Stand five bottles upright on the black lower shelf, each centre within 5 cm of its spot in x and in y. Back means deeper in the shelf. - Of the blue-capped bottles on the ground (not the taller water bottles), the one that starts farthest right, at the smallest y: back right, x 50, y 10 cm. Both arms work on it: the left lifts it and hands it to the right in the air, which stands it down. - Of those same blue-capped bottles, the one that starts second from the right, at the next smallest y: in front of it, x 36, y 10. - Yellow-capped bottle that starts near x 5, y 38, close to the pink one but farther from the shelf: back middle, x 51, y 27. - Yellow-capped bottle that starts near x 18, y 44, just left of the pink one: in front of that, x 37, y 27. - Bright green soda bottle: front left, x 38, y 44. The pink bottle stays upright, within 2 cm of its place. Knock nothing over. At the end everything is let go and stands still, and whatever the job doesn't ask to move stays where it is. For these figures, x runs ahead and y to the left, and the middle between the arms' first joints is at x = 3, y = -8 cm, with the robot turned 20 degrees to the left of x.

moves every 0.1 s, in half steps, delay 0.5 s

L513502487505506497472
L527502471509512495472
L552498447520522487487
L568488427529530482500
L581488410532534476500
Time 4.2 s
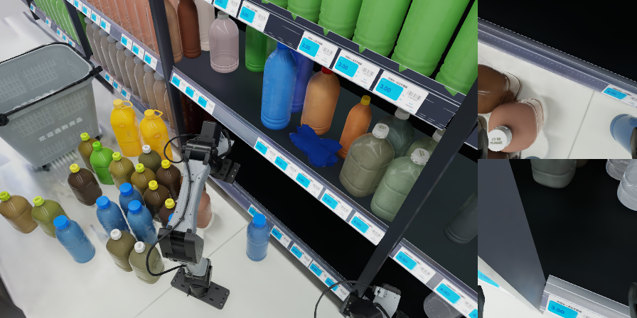C549 R596744328535554576591500459098 L487725425518588544591502458098

L583492406530536472500
L573502405526536470500
L558508408525532468500
L541514411526530465500
L527518415526528465500
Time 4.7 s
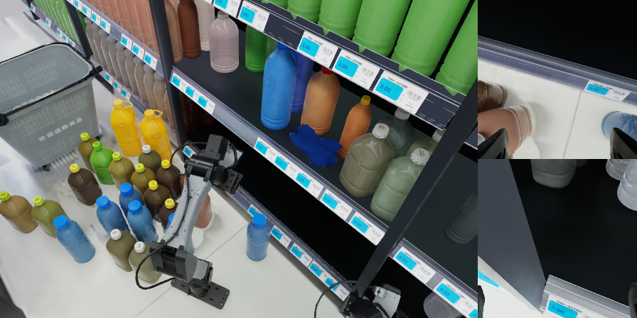C549 R596744328535554576591500459098 L496727416528582549584503446070

L516518427522522467500
L512512436519518470500
L506506468510506482500
L497498492505498490500
L495490508504492495500
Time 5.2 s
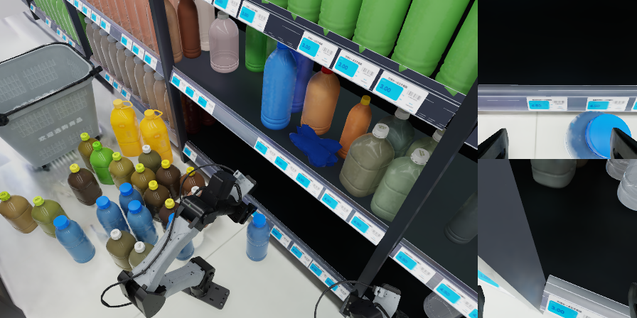C549 R596744328535554576591500459098 L510730396559562553566501425070

L495488508504494495500
L496488505504496495500
L496488505504496495500
L498490504504498495500
L499494503
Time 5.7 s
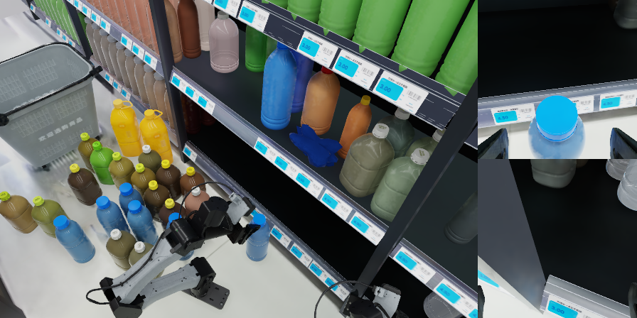C549 R596744328535554576591500459098 L512733385573548549556500417070

L498498501
hold
hold
hold
hold
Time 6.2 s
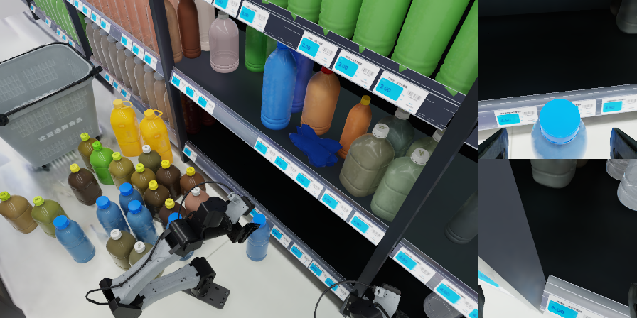C549 R596744328535554576591500459098 L512732386573546551557500418070

hold
hold
L518524510
L533548519
L537566522
L536566520496502505500
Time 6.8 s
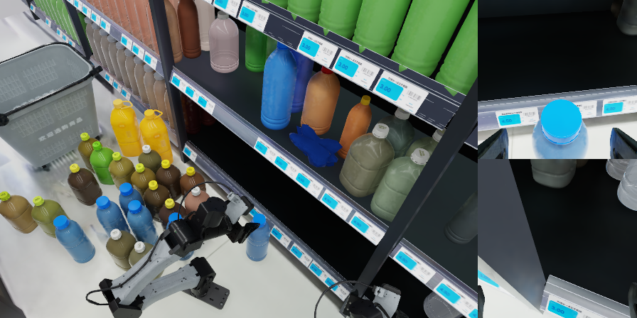C549 R596744328535554576591500459098 L512732386573545552558500418070

L528552515496502505500
L522542510496502505500
L514524503
L510514501
L506508499
L508506497
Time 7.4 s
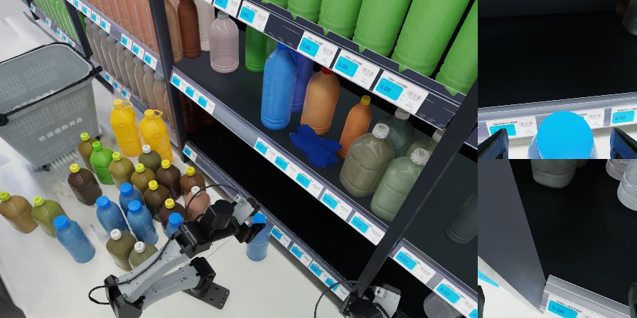C549 R596744328535554576591500459098 L518740390573543553558500419070

L507506496
L507506496
L505504497
L503502498
L502502499498500501460
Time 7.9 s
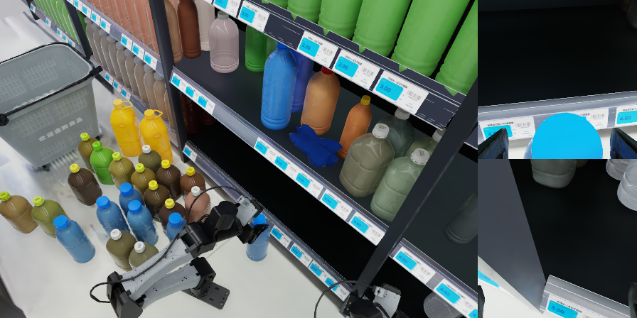C549 R596744328535554576591500459098 L519744391573544552558500419070

L502500499500500500460
L500500500500500500460
L498500501500500500460
L498500501500500500460
L500500500500500500460
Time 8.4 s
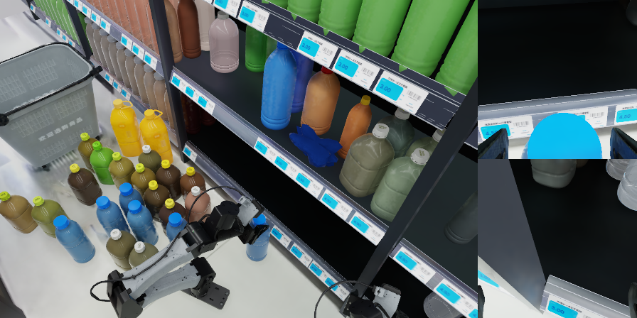C549 R596744328535554576591500459098 L520745391573545551558500418059

R486500500498488501500 L504464502508500490490
R472500496496476505500 L508430505515500479490
R453494492497458507500 L505418504515500479490
R437488490498446508500 L502406503513500480490
R429484485501436506500 L499370498513500480490
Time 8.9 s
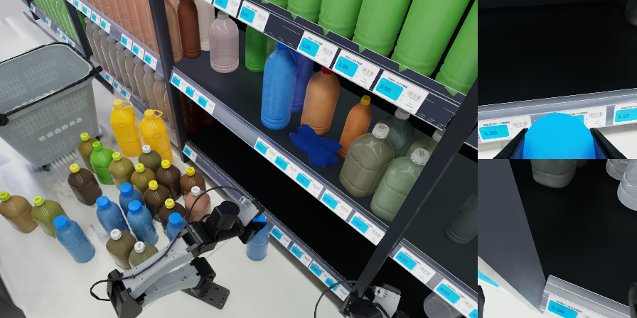C549 R596744328535554576591500459098 L520745391573545551557500418041

R423480482505432504500 L497334495515500479490
R421474476509430504500 L496312490517502478490
R419470472513430502500 L495296489519502474490
R417462483519430500500 L500292486520506471490
R413456493523432500500 L500300481518508472490
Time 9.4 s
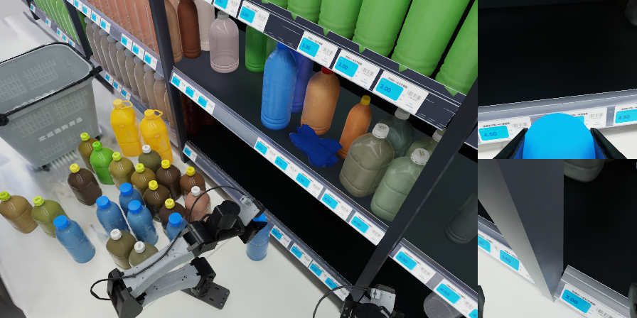C549 R589744327518557580597501477098 L521745391572547551557500418041

R411450534528442499500 L501322478514508477490
R408444571531454500500 L500340477513510480490
R408466599525468499500 L499366484516506476490
R408488613516476495500 L496384490518504472490
R411506611512482497500 L493398493517502471490
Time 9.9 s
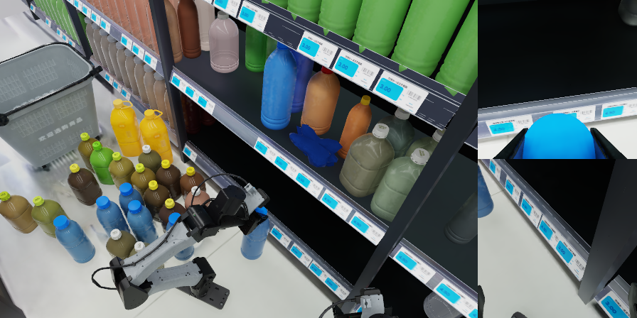C549 R576738324484552584598503517098 L521731390569556546555500417041

R412514604513484499500 L491402494517500471490
R418524591514488500500 L493402493518502472490
R429532586515496502500 L491402494518500472490
R434542572515498502500 L491408494516500473490
R434548560514498503500 L492428495514500477490
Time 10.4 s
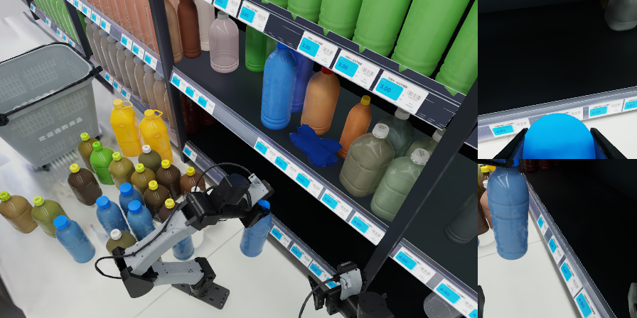C549 R558725343463528589592500538098 L522721387569559542552500415041

R440554544514498503500 L493452497509500485490
R449558536512498504500 L496476498505500492490
R459562521513498506500 L500494500
R462562511511498507500
R476550503
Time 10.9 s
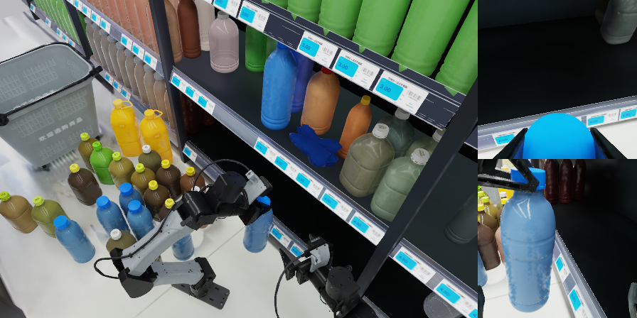C549 R540726362454510588589499546098 L522713387573552544552500414041

R491536501
R500514500
R499506498
R499506498
R499508498
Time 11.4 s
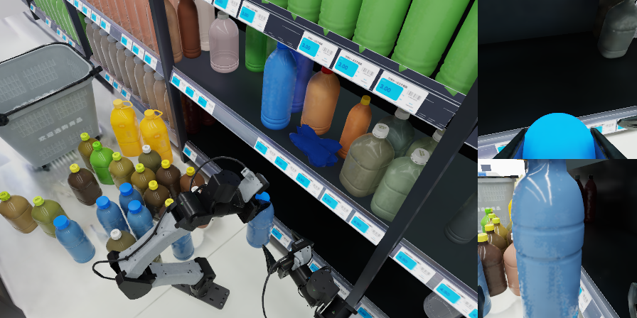C549 R530734368451494587587501549098 L521709386575547545552500414041

R499508498
R499504498
hold
hold
hold
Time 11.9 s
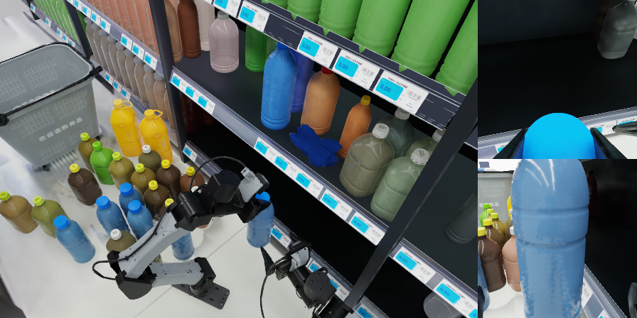C549 R530736368452495587587501549098 L521709387576547545552500414041

R485500521
R472500543
R457508567
R451494577
R450476575
R453478572500496504500
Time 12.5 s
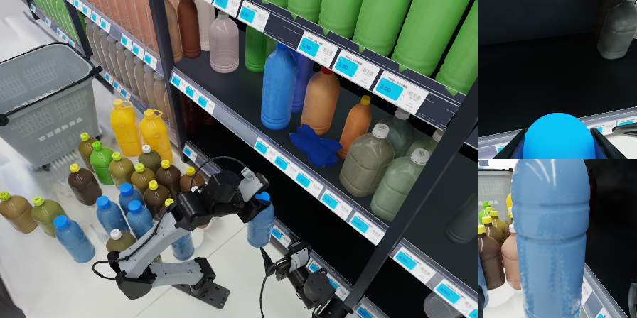C549 R529736368452494587588500548098 L521709387576547545552500414041

R464474553501496506500
R477476538501496506500
R488474522504496507500
R492472514504496507500
R496474509503496508500
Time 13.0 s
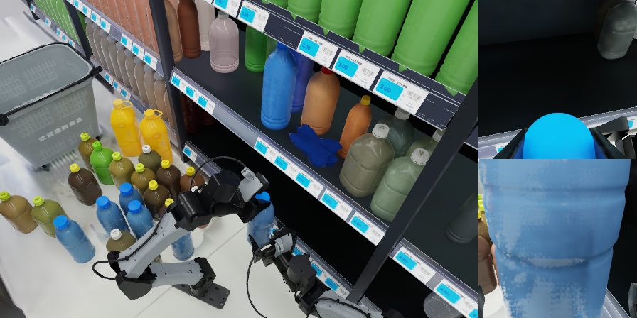C549 R520741382453499588588499547098 L521709387576547545552500414041

R496474509503498508500
R496474509501498506460
R496474509503498505460
R496480505503496505460
R495482503503496505460
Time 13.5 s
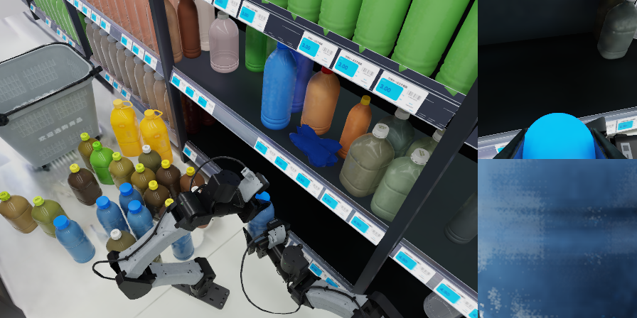C549 R517741387452499588588499548098 L521709387576547545552500414041

R496484500503498505460
R496484500503498505460
R497466499504498507490 L502514499497502507490
R497448499508498509490 L501524497495502510490
R499450498508500509490 L501522497494502509532
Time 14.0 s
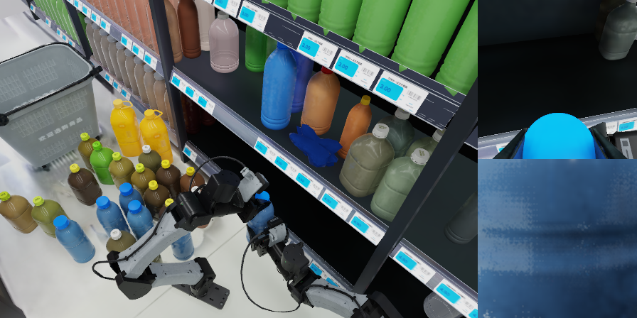C549 R517740388452499588588499548075 L521708387575547546552500415041

R500450496511500510490 L502522496494502509532
R502450496511500510490 L502524496494504509526
R505432497517502513490 L503552498487502517500
R507426496520502513490 L510562501485502521500
R508426497520502513490 L510566501486502523500
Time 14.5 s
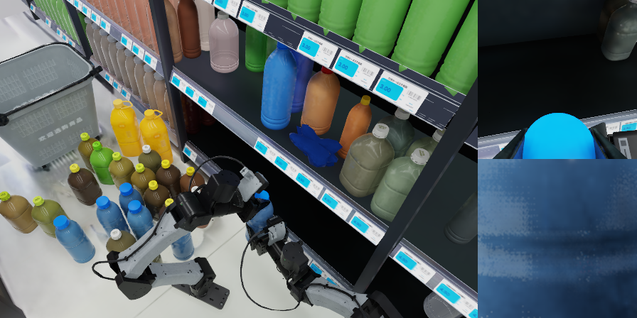C549 R516740388452500588588500548075 L521708387575546548553501415043

R508426497520504513490 L489542490489502516500
R507434496518502510490 L467508481495500508500
R506446499514502508490 L445496494496486505500
R503464501509502504490 L428488514498472504500
R501484502 L422502541496458505500
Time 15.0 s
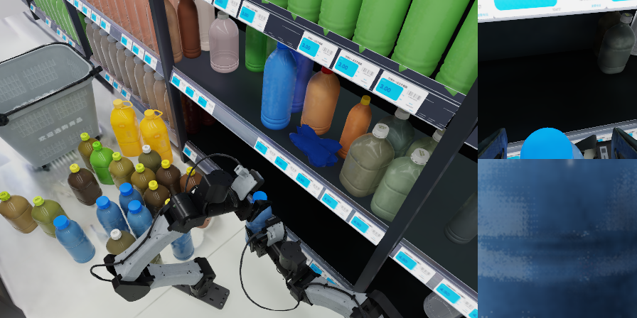C549 R516743388451505587587501549075 L519703386578540548553500415072

L422516556494450509500
R501506502 L421522551491448508500
R501506502 L421522544491450508500
R511514514496508498490 L418522539491450508500
R520524525492516495490 L415524534488448507500
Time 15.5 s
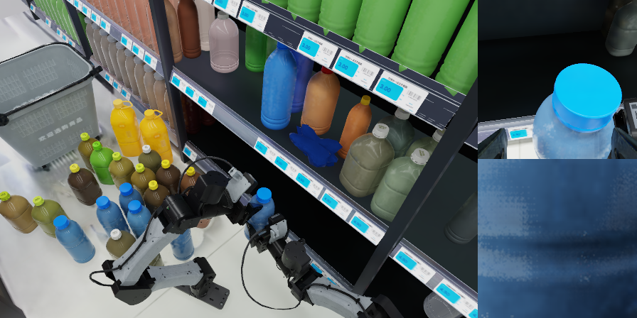C549 R516734388451494587587502549075 L511706386570548552559500420072

R539518549494530494490 L415524522488450507500
R559514572494544494490 L414524518487450506500
R574512589494556494490 L414526509487448506500
R581510593494562494490 L414528502486450504500
R581512589495564496490 L413536493485448502500
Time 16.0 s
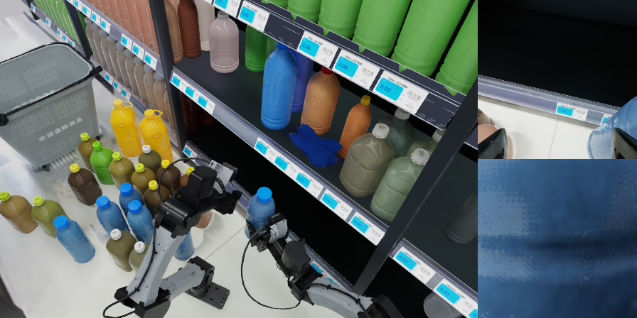C549 R517733388452494588588501548075 L494710397543555572586500449072

R580514584496564498490 L412542484485446502500
R579522578496564498490 L423554470484450501500
R579530574493564497490 L425564462481450500500
R578536569492564495490 L429568454483448499500
R577536568491564496490 L434570451483448499500
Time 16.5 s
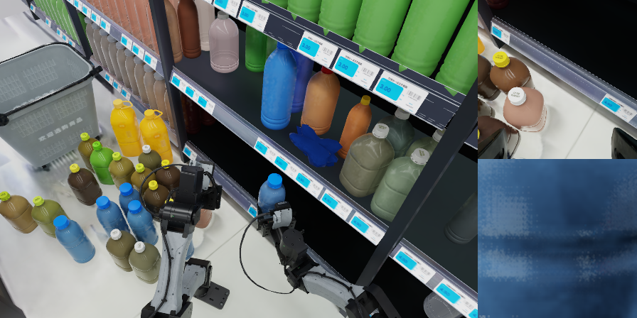C549 R528732402479496598598500521075 L476715400512562577599499485072

R577536568492564498490 L446564451485454498500
R578534569493564497490 L453558454485458495500
R580542568491564496490 L470542467489472497500
R583550569488564496490 L491530482492490498500
R584556571488564496490 L502522492492500498500
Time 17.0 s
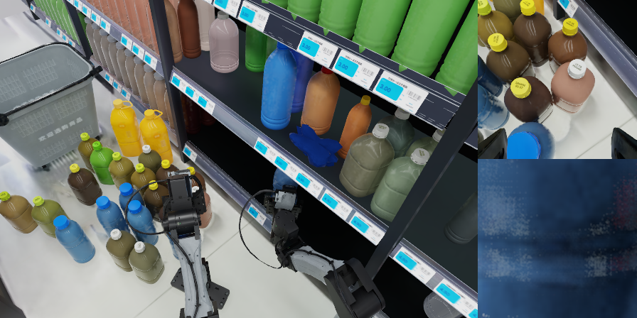C549 R541732418519494598598500481075 L460723395484568572597499523072

R585560572488562496490 L500520493492500498500
R575562564485554495490 L500520493492500498500
R566562558482546494490 L500520493492500498500
R547566542482528494490 L501516494494500499500
R533572534484512493490 L500510496
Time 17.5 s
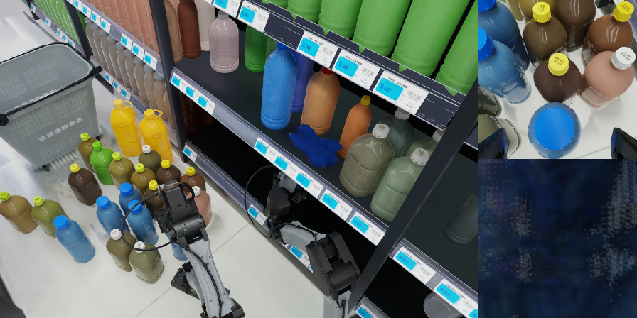C549 R556732433559493581581503441075 L452729389470571564590499544072

R515566521484502493490 L501506497
R503556520484496493490
R496544517484492493490
R493536516486492492490
R493536516486492492490
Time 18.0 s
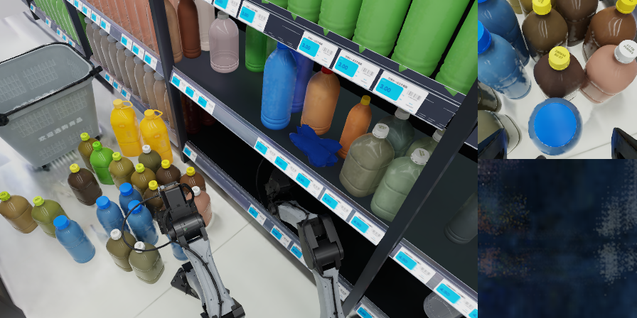C549 R571737445583494556556505418075 L452731388470573562590500544072

R493536516486492492490
R493534516487492494490
R494528513490492495490
R496518509493494497490
R499508503
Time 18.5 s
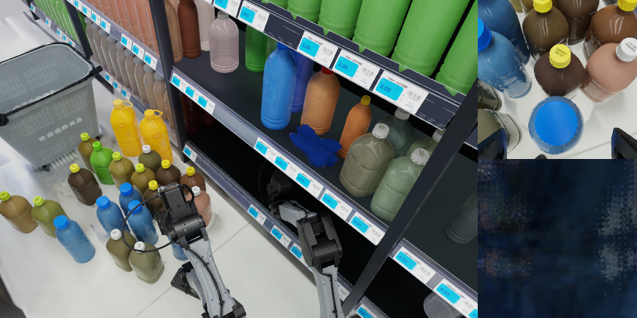C549 R573740445584495553554503416075 L452731388470573562590500544072

R503504498
R504504495
R506504494
R503504493
R501504494
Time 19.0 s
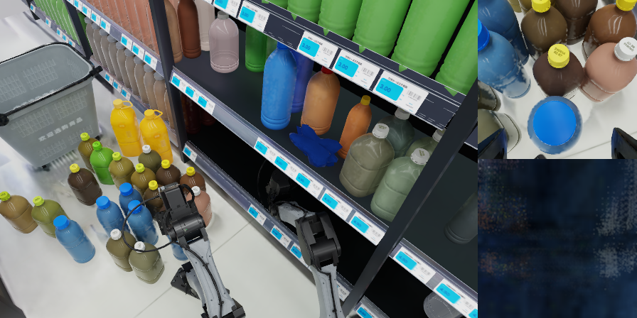C549 R571744448582495557557497418075 L453731388471573562590500543072

R501502494
R501500494
R501498494
R502496496
R501494497
R501494497
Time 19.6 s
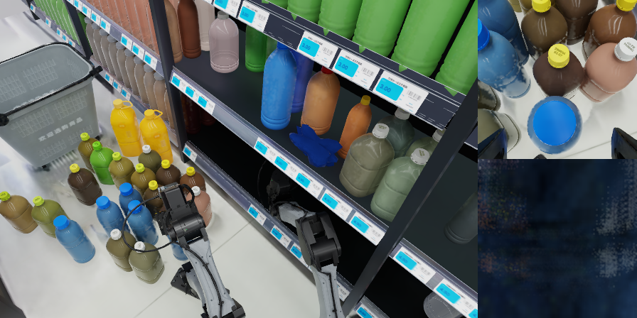C549 R572745448582495558557496418075 L453731388471573562590499543072

R501494497 L494524509
R501494497 L489550516500498500500
R499494498 L487560520
R499494498 L487558517500498500500
R500494500 L490542514
R500494500 L492528510
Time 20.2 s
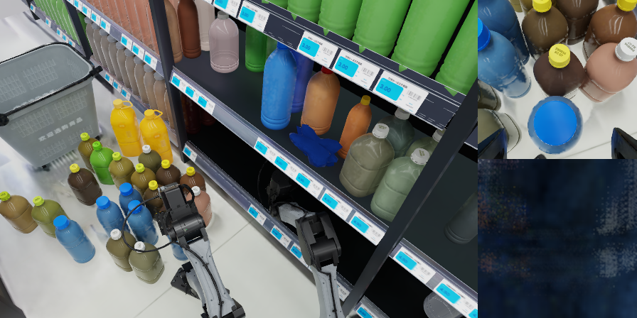C549 R572746447582496557557496418075 L453732388470573562590500544072

R500494500 L494510506
R500494500 L496502505
R500502500 L497498507
R500510500 L497496507
R500520500500500500490 L496496505
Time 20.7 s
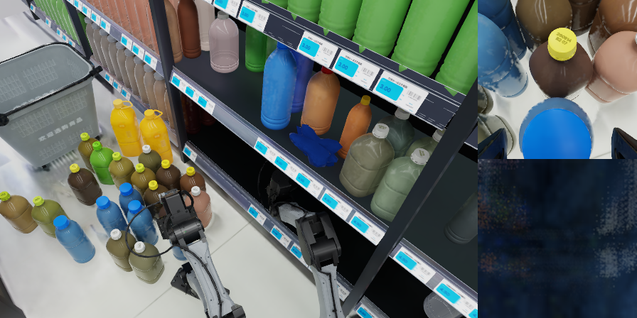C549 R572746447582496557557496418075 L451744391471574560590500544072

R500530500494500499490 L496494505
R500544500489500497490 L496494505
R498554501485500495490 L498496504
R498548501488500496524 L499498503503500501460
R499542503491500496524 L501498502501500502460
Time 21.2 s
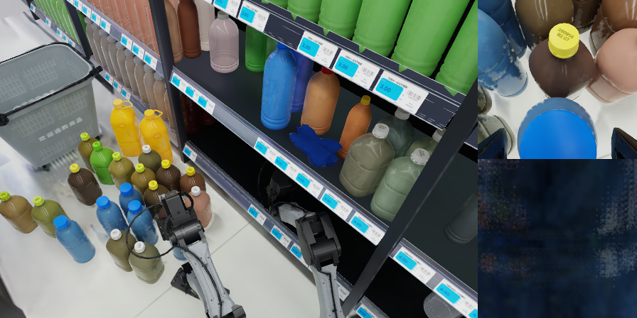C549 R572746447582496557557496418075 L450746391470574560589500545072

R498540504491500496519 L500500500500500500460
R499554506482500494500 L499500498500498500460
R499566506480500494500 L500500500500498500460
R497568507479500492500 L500500500500498500460
R474562488481502493500 L494478506509498504490
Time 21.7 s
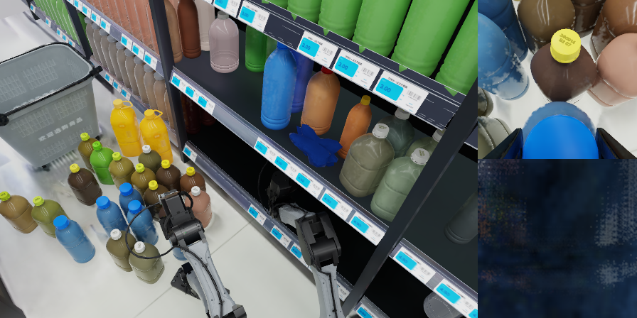C549 R572746447582496557557497418088 L450745392469573561589500545045

R452556471482502494500 L491458515518498510490
R437548440484494493500 L494442513517500508490
R430538417484486493500 L494428509517500508490
R469514404487472494500 L498392504517500508490
R510484402496462500500 L503354501520502509490
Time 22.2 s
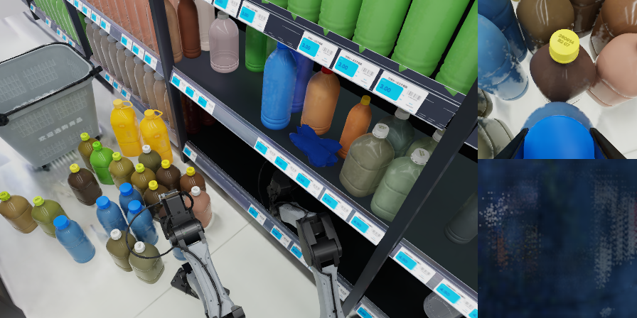C549 R572744447582495557557499418097 L450745392469573561589500545041

R532472407501448506500 L516332511523514511490
R537478416503440508500 L529328524527526514490
R530486420500434507500 L550362535522542510490
R517490421497430507500 L566400539515552505490
R488498416497426507500 L575424538511556503490
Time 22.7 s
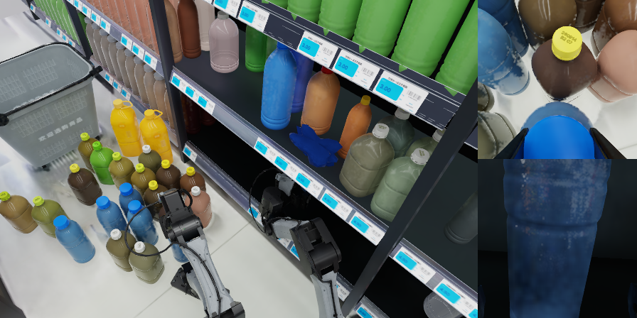C549 R562750433575498566566489425097 L450743391471577557589500546041

R464506407497426507500 L581428537513558502490
R439520401494426506500 L586418532519556500490
R429526396494428506500 L588410528523556500490
R422520397496430505500 L593412520524556497490
R419516400496434505500 L595416512525554494490
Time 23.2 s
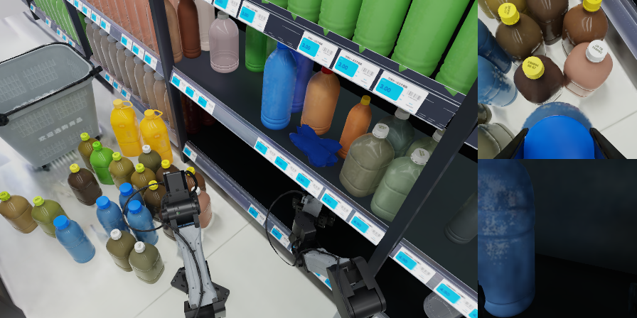C549 R573742411547499588588493453097 L459726395485578561597500524041

R403508405498432504500 L597420501524554492490
R385504406499432503500 L597424494523554491490
R362506421501434502500 L599426486521554489490
R351514434500440500500 L601428477520554487490
R372524457496454498500 L602428467519554486490
